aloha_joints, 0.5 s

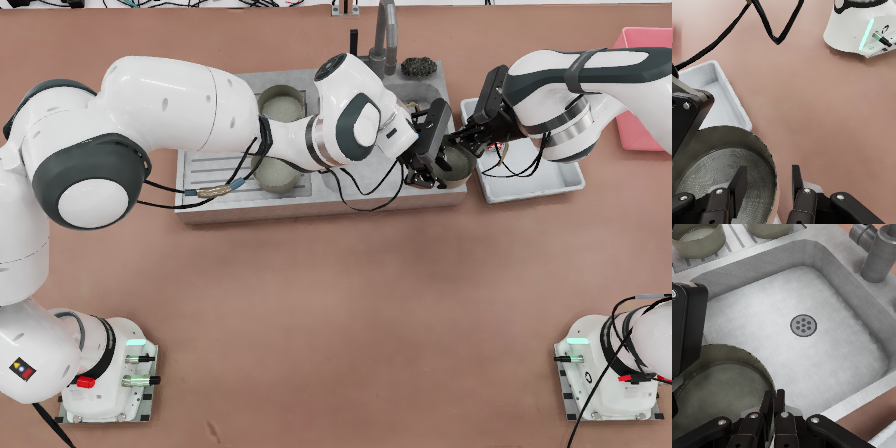R joints 16 0 17 -145 80 159 -108, 438 -225 173, 23 55 -80, 93 -38 1, 7. L joints -38 39 -27 -96 -43 153 93, 340 -187 183, -22 -67 -71, -93 37 -6, 41. Camera -99 33 1037, 36 1 -93, 0 -100 -1
[-0.664, 0.682, -0.465, -1.678, -0.751, 2.672, 1.631, 0.46, 0.276, -0.001, 0.298, -2.538, 1.404, 2.777, -1.893, 0.08]

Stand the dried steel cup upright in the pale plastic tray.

[-0.545, 0.486, -0.489, -1.806, -0.773, 2.549, 1.648, 0.46, 0.277, -0.007, 0.297, -2.539, 1.404, 2.775, -1.889, 0.00]
